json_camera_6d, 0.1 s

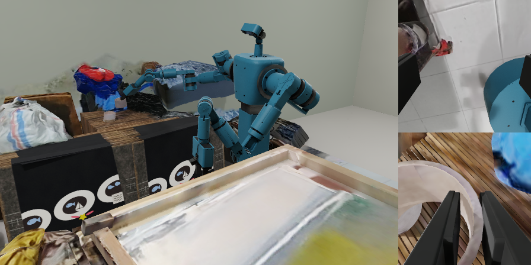R -579 -255 2657, -72 61 34, 28 -19 94, 12. L 11 183 1499, -4 94 35, -33 -34 88, 72. Camera 1394, 0 -94 -34
{"right": {"position": [-0.579, -0.255, 2.657], "rotation": [-0.636, -0.771, 0.029, 0.279, -0.195, 0.940], "gripper": 0.012}, "left": {"position": [0.011, 0.183, 1.499], "rotation": [-0.944, 0.079, -0.321, -0.328, -0.340, 0.882], "gripper": 0.072}}

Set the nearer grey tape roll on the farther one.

{"right": {"position": [-0.596, -0.241, 2.642], "rotation": [-0.636, -0.770, 0.041, 0.289, -0.188, 0.939], "gripper": 0.000}, "left": {"position": [0.011, 0.183, 1.499], "rotation": [-0.944, 0.079, -0.321, -0.328, -0.340, 0.882], "gripper": 0.072}}
